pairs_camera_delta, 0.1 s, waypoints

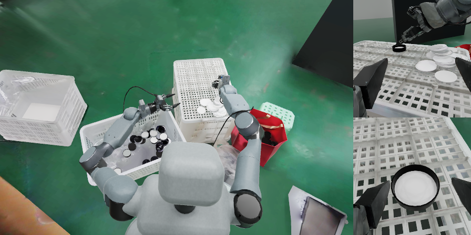R 305 -250 1488, 2 -35 94, 100 3 -1, 73. L 2 -118 1296, 90 -36 24, 43 76 -48, 77. Camera 1496, 2 -54 -84

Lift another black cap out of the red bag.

R: position x=+7 y=-8 z=-39 rotation rx=+0.9 ry=-0.7 rz=-0.1 grip=+1 | L: position x=+1 y=+0 z=-1 rotation rx=-0.1 ry=-0.3 rz=-0.2 grip=+1
